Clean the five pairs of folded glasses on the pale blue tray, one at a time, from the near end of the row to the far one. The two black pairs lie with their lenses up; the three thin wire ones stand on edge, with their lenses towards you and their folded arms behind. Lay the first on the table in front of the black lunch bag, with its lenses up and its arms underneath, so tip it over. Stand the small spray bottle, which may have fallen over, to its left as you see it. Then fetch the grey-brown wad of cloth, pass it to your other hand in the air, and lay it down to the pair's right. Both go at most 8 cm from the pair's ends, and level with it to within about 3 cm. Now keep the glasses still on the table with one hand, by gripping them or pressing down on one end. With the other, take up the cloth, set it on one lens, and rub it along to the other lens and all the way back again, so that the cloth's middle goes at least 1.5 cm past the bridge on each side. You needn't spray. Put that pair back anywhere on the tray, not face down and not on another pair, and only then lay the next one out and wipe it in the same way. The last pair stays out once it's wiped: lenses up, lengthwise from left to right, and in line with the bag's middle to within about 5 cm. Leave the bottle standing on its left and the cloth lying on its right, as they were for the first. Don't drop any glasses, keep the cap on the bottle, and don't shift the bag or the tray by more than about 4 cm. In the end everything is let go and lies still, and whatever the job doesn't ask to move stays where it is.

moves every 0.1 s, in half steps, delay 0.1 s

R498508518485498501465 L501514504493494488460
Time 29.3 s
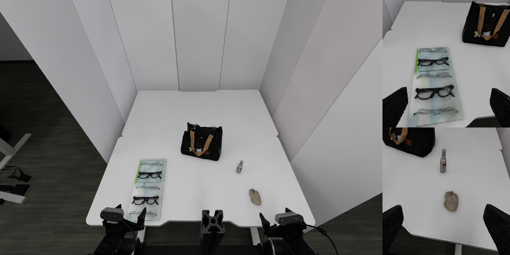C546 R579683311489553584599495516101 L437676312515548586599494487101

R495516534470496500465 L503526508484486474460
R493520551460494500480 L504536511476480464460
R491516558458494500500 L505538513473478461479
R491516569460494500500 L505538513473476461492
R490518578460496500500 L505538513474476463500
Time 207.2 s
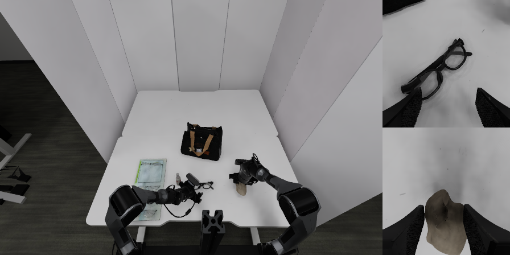C546 R560724360500599516599503484048 L503724353549573548573496432065

R421510494 L483492511515472482500
R426510495 L481494511515472484500
R435508496 L483496511514476486500
R446508496 L484500510513478489500
R454506497 L484502508509482490500
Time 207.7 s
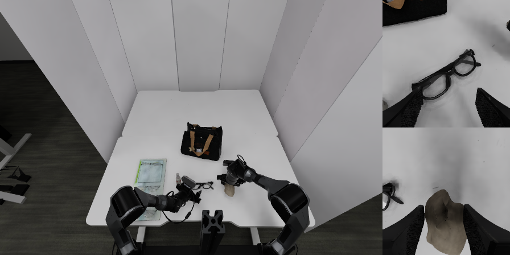C546 R546725359500599516599503484048 L500723354547563562582495443065

R463506498 L486504507508484493500
R471506498 L487504505506486494500
R476506498 L489504504507488495500
R480508499 L489504504505490496500
R487506500 L489504504503492497500
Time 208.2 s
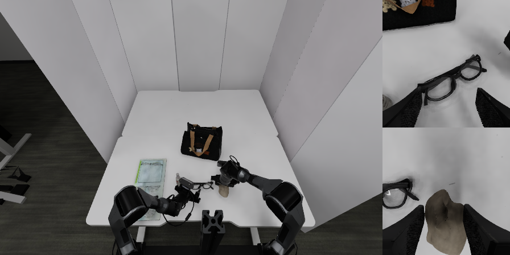C546 R540725359500599516599503484048 L499723354545559567585494448065

R494506502 L485504505509486495500
R498504501 L481504507512482493500
R498506501 L476504511518478491500
R498506501 L478502510515482495500
R501506502 L485502505509488497500
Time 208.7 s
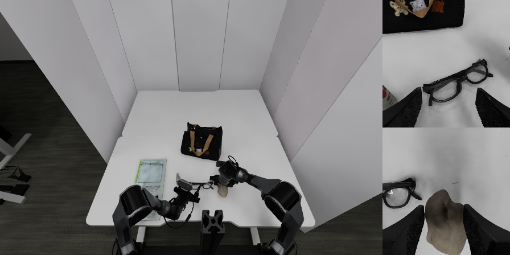C546 R539725359500599516599502484048 L497723356541551575589495455065

R501504502 L491500503504492499500
L492502501
L492504501
L492502501
L494502500
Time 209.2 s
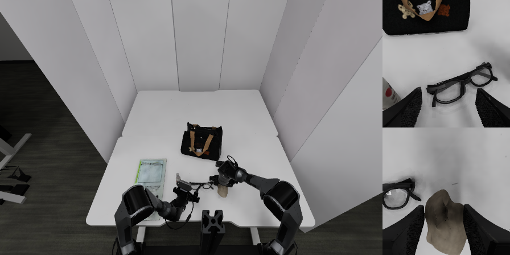C546 R539726359501599515599501484048 L496723356540550577590495457065

L496502499
hold
hold
hold
hold
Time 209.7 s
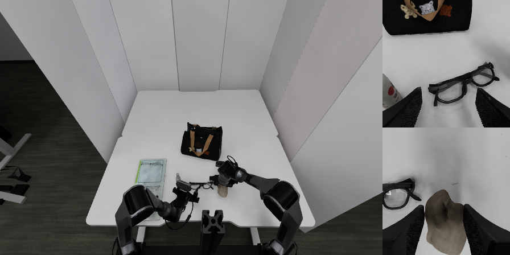C546 R539726359501599515599501484048 L496723356539550578591495458065

L500500500500500500460
L500500500500500500460
L500500500500500500460
L500500500500500500468
L500500500500500500482
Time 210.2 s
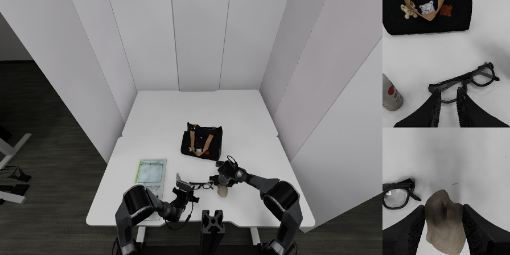C546 R539726359501599515599501484046 L496723356539550578591495458001

hold
hold
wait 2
R514514521 L496510518
R522526537500502500500 L493516532
R529532545 L493518541
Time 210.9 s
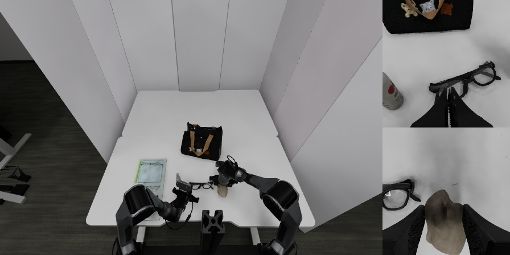C546 R540728360502599514599500483046 L494725357537551577591495459000

R522524537 L501506532
R512524528 L505506526
R506524521 L508506523
R505526519503500501500 L507508521
R506524517 L507506519
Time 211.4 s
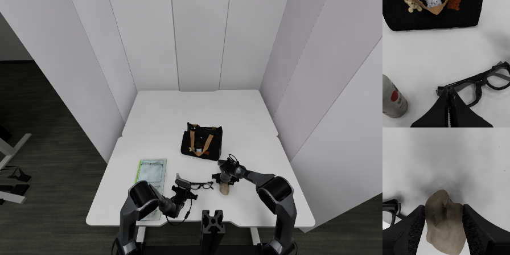C546 R543734365503599514598500482046 L494729362538551577591495459000

R505520515 L506504517
R505516515 L506502517
R505514513 L506502517
R505514513 L506502517
R507514512 L505500515
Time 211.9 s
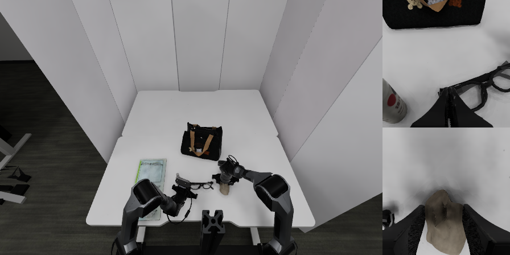C546 R544737367503599514598500482046 L493731364538551577591495459000

R506510511 L507498512
R503506508 L506496511
R502502506 L505494509
R502500506 L505492509
R501500504 L505492509
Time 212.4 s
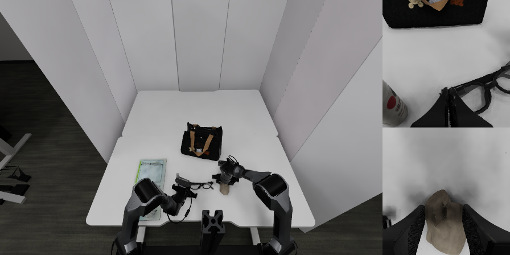C546 R544739367503599514598500482046 L493732364537551577591495459000

R501500504 L505492509
R501500504 L506494504
L503496503
hold
hold
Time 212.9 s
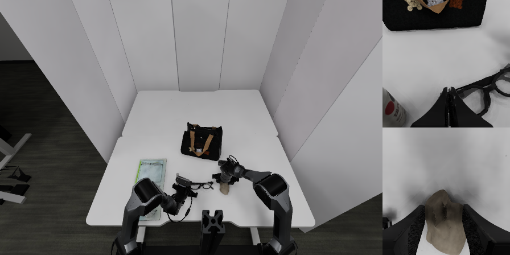C546 R544739368502599515598501482046 L494731365538550577591495458000

hold
hold
R501502497500502500520
R502502499500502500520
R500500500500502500511
hold
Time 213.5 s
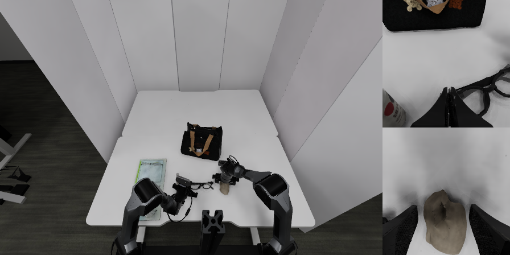C546 R544739368502599515598500483064 L494731365538550577591495458000

hold
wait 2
R500506500
R500510500
R500510500
R499508498
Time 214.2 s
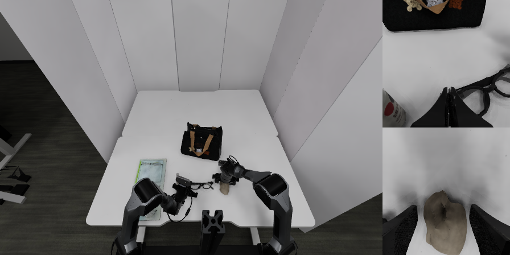C546 R544739368502599515598501482065 L494731365538550577591495458000

R501506497
R501506497
R501506497
R501504497
R499504498
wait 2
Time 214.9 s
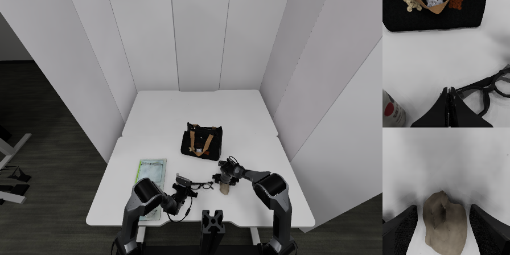C546 R545740368502599515598500482065 L494731365539550577591495458000

hold
hold
R500500500500500500477
R500500500500500500477
R500500500500500500488
R500500500500500500491
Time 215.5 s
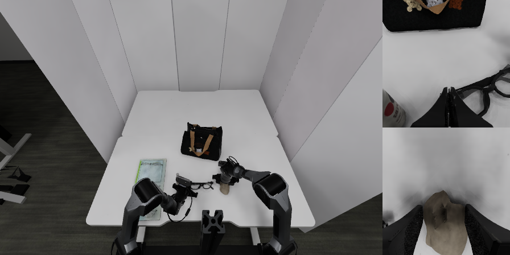C546 R545740368502599515598500482051 L494731365539550577591495458000

R500500500500500500491
R500500500500500500491
R498470501
R494440500
R492424503
R463430503
R433446503
R425462499
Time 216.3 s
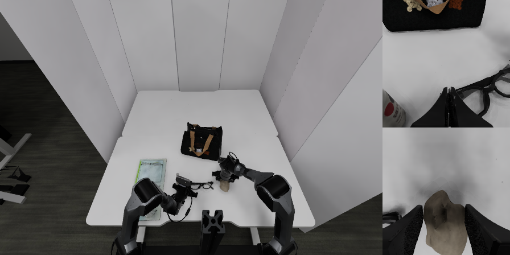C546 R542732369503599515598500482051 L494731365539550577591495458000

R421476499 L499504498
R425488497 L499508498
R428492496 L499510496
R447492496 L497510497
R460502495 L496514495
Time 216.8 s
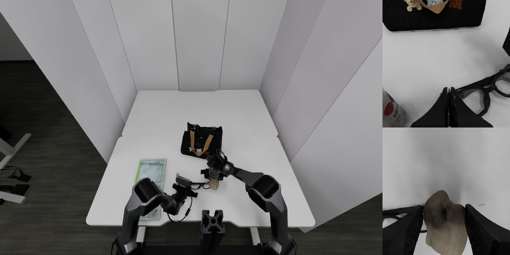C546 R526728370503599516599500483051 L494731365538550578591495458000

R467510497 L495518493496500501500
R471512498 L495522493
R473510497 L495522491494500502500
R478508497 L495522491495500504500
R478504499 L492526490493500505500
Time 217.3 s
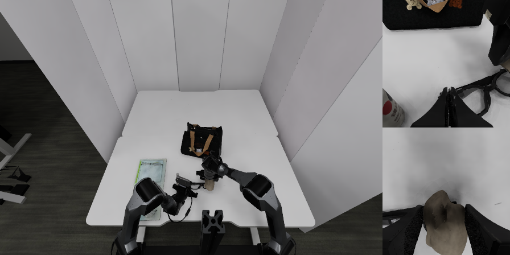C546 R522731370503599515598500482051 L494732365539550578591494458000

R478504499 L491528488491500505500
R478504499 L491530488491500505500
R480504499 L491532488491500505500
R485500501 L491532486491500505500
R489498500 L493532486491500505500
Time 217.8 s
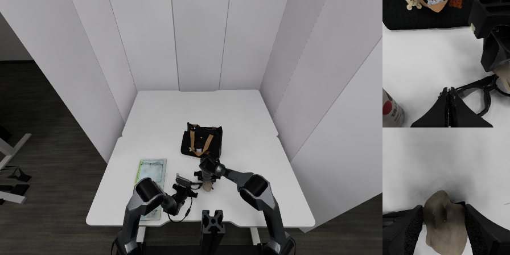C546 R519733370503599515598500482051 L494732365539550578591494458000

R493498498 L493532486491500505500
R495498498 L491532486489500506500
R495498498 L491532486489500506500
R495498498 L491532486489500506500
R495498498 L493530488491500505500
R497500497 L493528488491500505500
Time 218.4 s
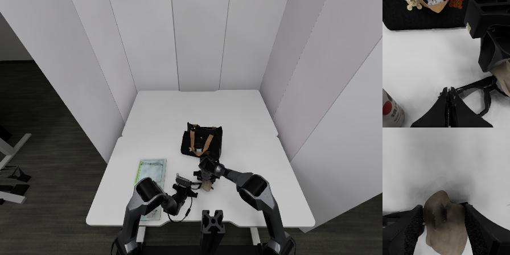C546 R518733370503599516598500482051 L494732365539549578591494459000

L491528488491502505500
L493528488491502505500
L493528486489502506500
L493528486489500506500
L493528486489500506500
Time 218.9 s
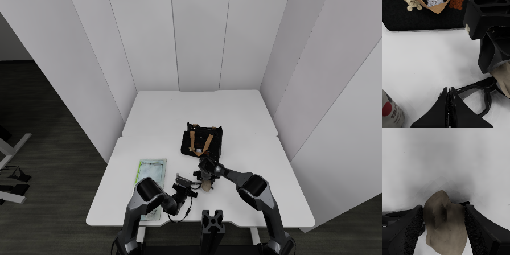C546 R518733370503599515598500482051 L494732366539549578591494458000

R487500498 L493528486489500506500
R475504501 L493528486489500506500
R465508502 L493528486489500506500
R462508501 L493528486489502506500
R462508501 L493528486489502506500
R461508499 L493528486489500506500
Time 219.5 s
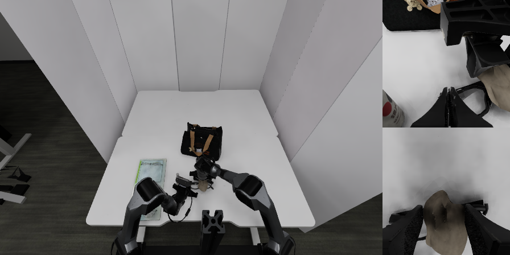C546 R511733370503599516598500482051 L494732366539549578591494458000

R464510500 L493528486490500508500
R470510498 L493528486490500508500
R474510499 L493528486490502508500
R485508499 L493528486489502506500
R487508498 L493528486489502506500
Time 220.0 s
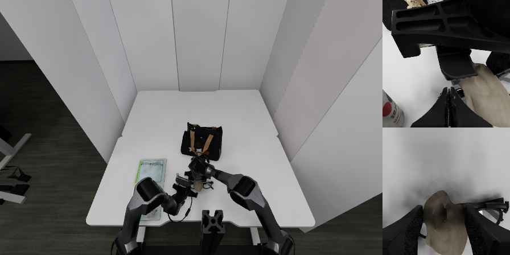C546 R506734370503599516598500482051 L494732366539549578591494458000

R485508499 L493528486490500508500
R482508498 L493528486490500508500
R480510499 L493528486490500508500
R482510498 L493528486489502506500
R484508497 L493528486489502506500
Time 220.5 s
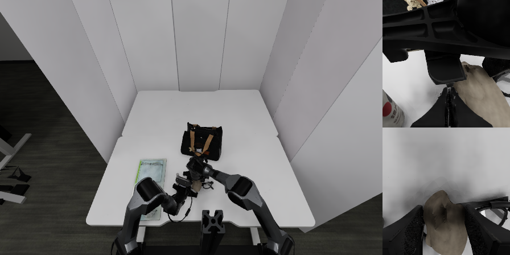C546 R504734370505599514598498481051 L494732366539549578591494458000

R484508497 L493528486489502506500
R484508497 L493528486490500508500
R484508497 L493528486490500508500
R500500500500500500490 L493528486490500508500
L493528486489502506500
L495528485489502506500
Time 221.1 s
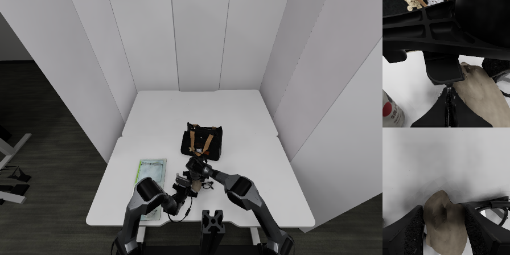C546 R504734370505599514598498481051 L494732366539549578591494459000

L493528486490502508500
L493528486490500508500
L493528486490500508500
L493528486489502506500
L495528485489502506500
L493528486490502508500
L493528486490500508500
L493528486490500508500
L493528486489502506500
R514500503501498502490 L495528485489502506500
R527500509501496504490 L493528486490502508500
R541500508 L493528486490500508500
R553500506 L493528486490500508500
R563500505 L493528486489502506500
R572500506 L493528486489502506500
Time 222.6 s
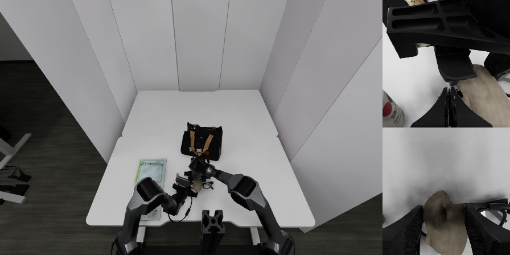C546 R506734370500599516599503483051 L494732366539549578591494459000

R572502504498502494490 L493528486490502508500
R567502503498502494490 L493528486490500508500
R559502504 L493528486490500508500
R548502504498500494490 L493528486490500508500
R544500503498500494490 L495528485489502506500
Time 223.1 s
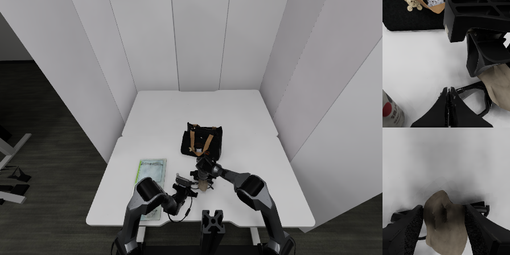C546 R514733370499599516598504483051 L494732366539549578591494458000

R544500503498502494490 L495528485489502506500
R546500503498502494490 L493528486489502506500
R547500502498502494490 L493528486490500508500
R548500504498502494490 L493528486490500508500
R542500504498502494490 L493528486490500508500
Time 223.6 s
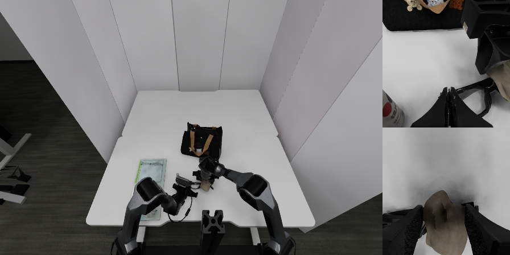C546 R517733370500599516598503483051 L494732366539549578591494458000

R536500504 L493528486489502506500
R529500504 L493528486489502506500
R527498503 L493528486490502508500
R522498503 L493528486490500508500
R500500500500500500490 L493528486490500508500
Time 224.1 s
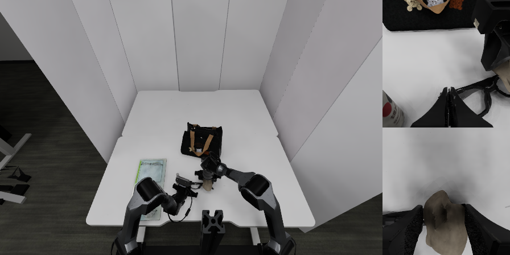C546 R520733370501599515598502482051 L494732366539549578591494458000

R500500500 L493528486489500506500
L493528486489502506500
L493528486490502508500
L491528486490500508500
L493528486490500508500
L493528486490500508500
L493528486489502506500
L492528484489500506500
L493528486490500508500
L491528486490500508500
L492528484490502508500
R500474500 L493500488495500504500
R502448499 L495472491501500502500
R531444497 L497458480497506503500
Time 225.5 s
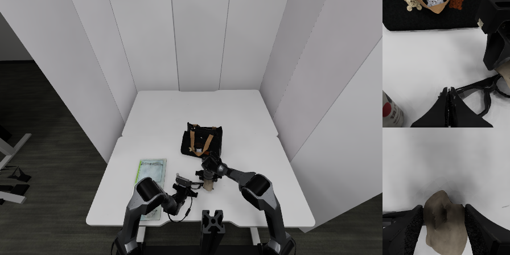C546 R521732370502599514598501483051 L494732365539551577591494458000

R555448499 L501446474498512505500
R571462498 L507440472495516504500
R554476497 L505454479497512503500
R551482494 L509466478496514506500
R555486493 L512472479496518508500
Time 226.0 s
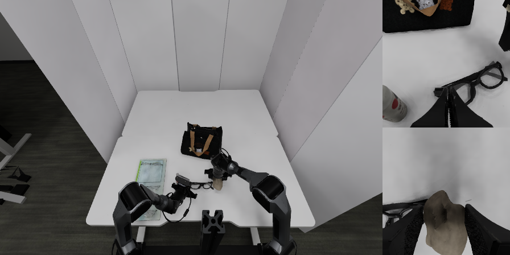C546 R535726368503599513598499482051 L494724360543556571587494452000

R566486489504498505490 L516472475495522508500
R550486497 L513474483498518505500
R550486497506500504490 L517472488498518505500
R556488495506500504490 L518470491498520507500
R567488491506498504490 L519466489498522507500
